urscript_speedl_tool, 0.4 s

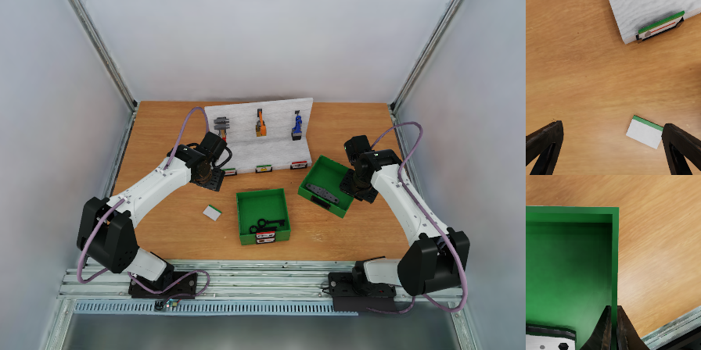R 294 799 399, 16 97 17, 83 -4 -55, 3. L -184 808 458, -12 92 37, 95 22 -23, 75. Camera 951, 1 86 50, 100 -1 0

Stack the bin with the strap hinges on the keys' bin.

speedl(in_tool([-0.047, -0.087, -0.061, 0.11, 0.01, -0.32]), a=5) # right
rq_move(255) # right
speedl(in_tool([-0.056, -0.011, 0.030, -0.14, -0.21, 0.20]), a=5) # left
rq_move(46) # left
